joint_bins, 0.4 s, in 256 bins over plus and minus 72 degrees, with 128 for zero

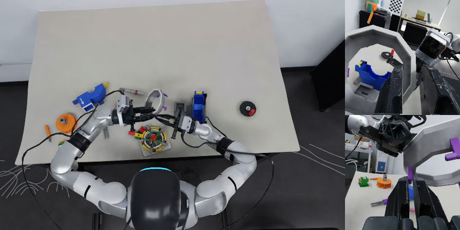R joints -48 -53 74 1 59 -42 21, 286 15 203, 25 95 21, 93 -29 21, 5. L joints -66 75 -67 -5 -97 7 -50, 286 32 246, 11 -99 -5, -96 -12 26, 19. Camera -10 -36 1051, 34 0 -94, -1 -100 -1

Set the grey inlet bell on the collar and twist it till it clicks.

128 128 128 128 128 128 128 0 128 128 128 128 128 128 128 50
